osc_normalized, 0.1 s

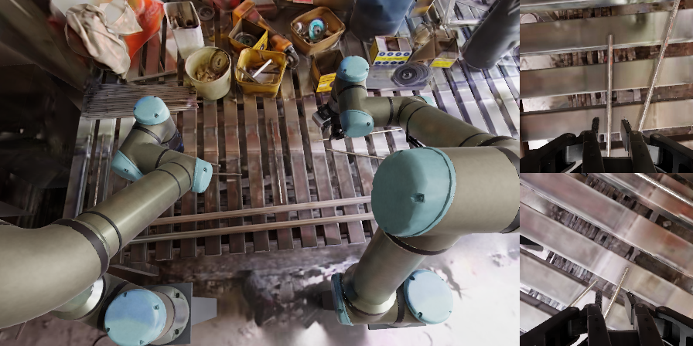R 529 -222 64, -1 0 -100, 87 49 -1, 31. L 440 281 65, 0 1 -100, 100 -9 0, 30. Camera 13 50 976, 39 -3 -92, -7 -100 0

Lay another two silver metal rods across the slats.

[0.026, -0.128, -0.006, -0.001, -0.001, -0.157, 0.29, 0.000, 0.000, 0.000, 0.000, 0.000, 0.000, 0.30]
